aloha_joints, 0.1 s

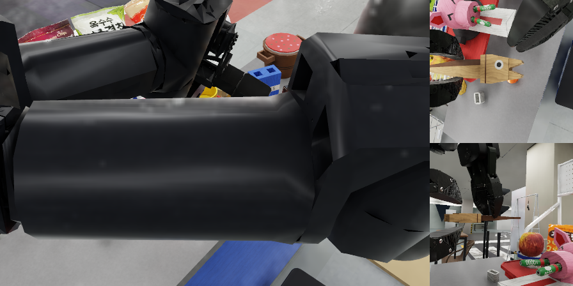R joints 33 -22 12 -125 -93 34 13, 287 30 217, 58 81 4, 5 2 -100, 39. L joints -101 42 -110 -135 -23 24 -83, 373 88 228, 30 9 -95, -25 97 1, 30. Camera -13 426 726, 44 -55 -71, -78 -62 0
[-1.759, 0.728, -1.911, -2.365, -0.409, 0.413, -1.452, 0.32, 0.579, -0.376, 0.212, -2.185, -1.623, 0.589, 0.221, 0.42]

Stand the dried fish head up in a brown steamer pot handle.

[-1.762, 0.728, -1.908, -2.365, -0.409, 0.414, -1.454, 0.00, 0.579, -0.376, 0.212, -2.185, -1.623, 0.589, 0.221, 0.43]
